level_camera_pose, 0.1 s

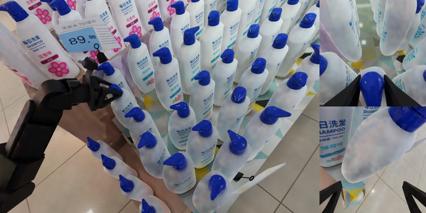R 22 463 -7, 37 60 71, 91 -39 -14, 99. L -224 364 343, 66 60 45, 57 -1 -82, 36. Camera 597, -17 80 57, 98 21 0
R506616248537560571591461486099 L444591336566560545557499418036

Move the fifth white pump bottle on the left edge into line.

L443595336565562545557500418000
